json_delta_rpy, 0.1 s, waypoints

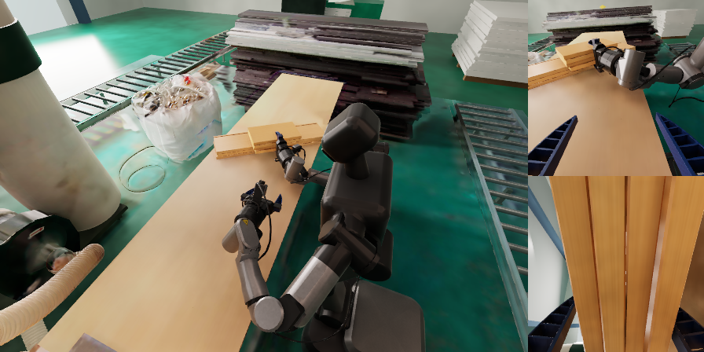R 450 -465 94, 59 -80 -5, -2 4 -100, 91. L 319 3 160, 0 -97 -24, -100 0 0, 102. Camera 67 671 922, 27 -68 -68, -93 -37 0

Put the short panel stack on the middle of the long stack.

{"right": {"position": {"x": -25.7, "y": 35.3, "z": -1.0}, "rotation": {"roll": 0.2, "pitch": 0.0, "yaw": 0.2}, "grip": 0.90}, "left": {"position": {"x": -0.3, "y": -0.1, "z": -0.2}, "rotation": {"roll": 0.7, "pitch": 0.3, "yaw": -0.1}}}
